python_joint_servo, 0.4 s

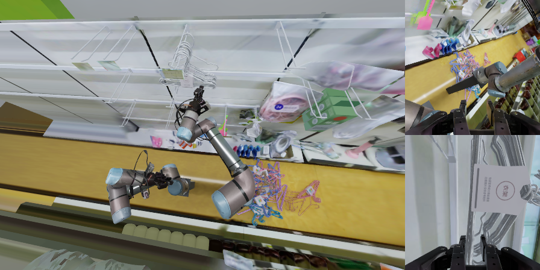R joints 129 -73 72 -182 -139 -271, 579 96 1376, 98 -19 3, -3 -1 100, 27. L joints 33 -169 115 -77 -112 -214, 53 253 1131, 0 -71 -71, -51 -61 61, 36. Camera 81 2 1898, 37 10 -92, 11 -99 -6
right.servo_j([2.246, -1.274, 1.263, -3.177, -2.426, -4.727])
right.gripper.move(0.027)
left.servo_j([0.575, -2.950, 2.012, -1.336, -1.961, -3.738])
left.gripper.move(0.036)

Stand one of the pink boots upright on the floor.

right.servo_j([2.290, -1.320, 1.266, -3.129, -2.470, -4.727])
right.gripper.move(0.037)
left.gripper.move(0.037)
